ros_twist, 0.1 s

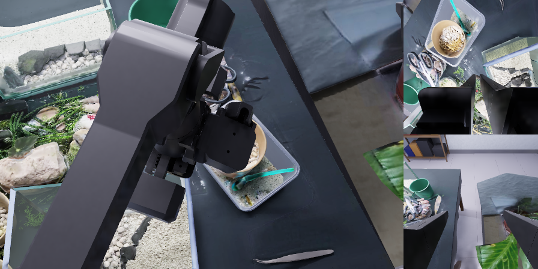R 355 -307 281, 77 0 -64, -1 -100 0, 86. L 311 44 184, 11 -6 -99, -76 63 -12, 5. Camera 90 96 718, 40 -15 -91, -35 -94 0

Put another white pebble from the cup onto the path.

right_twist: {linear: {x: 0.000, y: 0.000, z: 0.000}, angular: {x: 0.00, y: 0.00, z: 0.00}}
right_gripper: {position: 0.086}
left_twist: {linear: {x: -0.009, y: 0.034, z: 0.008}, angular: {x: 0.05, y: 0.05, z: -0.27}}
left_gripper: {position: 0.003}
